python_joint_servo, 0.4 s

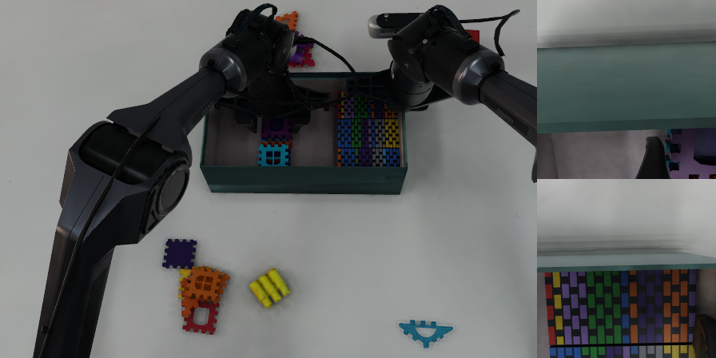R joints 30 130 -101 -13 54 38, 448 -91 77, 24 -1 -97, -1 -100 0, 2. L joints -26 139 -110 2 62 -26, 437 98 39, 4 1 -100, -2 -100 -1, 57. Camera -12 24 856, 40 9 -91, 3 -100 -8
right.servo_j([0.523, 2.270, -1.769, -0.233, 0.935, 0.659])
right.gripper.move(0.002)
left.servo_j([-0.462, 2.425, -1.915, 0.037, 1.080, -0.448])
left.gripper.move(0.057)

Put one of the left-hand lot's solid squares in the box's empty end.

right.gripper.move(0.000)
left.servo_j([-0.459, 2.380, -1.934, 0.025, 1.140, -0.439])
